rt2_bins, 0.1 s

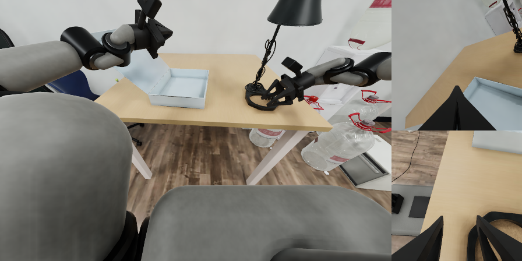R 454 -216 62, -4 80 -60, 100 7 3, 44. L 566 145 248, 73 -68 -1, -52 -55 -65, 0. Base. Camera 63 59 302, 69 0 -72, 0 -100 0

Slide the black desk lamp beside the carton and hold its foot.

0 131 124 129 124 126 133 126 128 118 124 121 133 123 255 128 128 128
